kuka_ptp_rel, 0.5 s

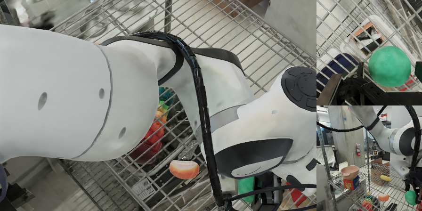R joints -3 58 -16 -79 18 134 19, 703 -182 44, 0 0 -100, 67 74 0, 79. Camera 374 -280 842, 33 38 -86, 75 -66 0

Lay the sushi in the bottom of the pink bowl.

PTP_REL {A1 5.78, A2 -12.44, A3 -1.52, A4 -13.97, A5 -1.07, A6 1.57, A7 2.50}
GRIP(78.3)
